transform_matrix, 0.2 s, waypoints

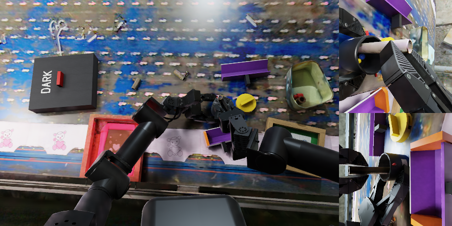R 473 -113 113, 75 20 -63, -26 97 0, 18. L 472 -126 15, 10 -88 -46, -99 -11 0, 72. Camera 153 -3 1015, 28 9 -95, 4 -100 -8
right matrix: -0.607 -0.257 0.752 0.473 -0.162 0.966 0.199 -0.113 -0.778 -0.001 -0.628 0.113; gripper: 0.018
left matrix: 0.048 -0.994 0.102 0.472 -0.457 -0.112 -0.882 -0.126 0.888 -0.005 -0.459 0.015; gripper: 0.072

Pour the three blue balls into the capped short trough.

right matrix: -0.622 -0.254 0.741 0.460 -0.166 0.967 0.193 -0.109 -0.765 -0.003 -0.644 0.106; gripper: 0.000
left matrix: 0.047 -0.994 0.102 0.472 -0.457 -0.112 -0.882 -0.126 0.888 -0.005 -0.460 0.015; gripper: 0.031
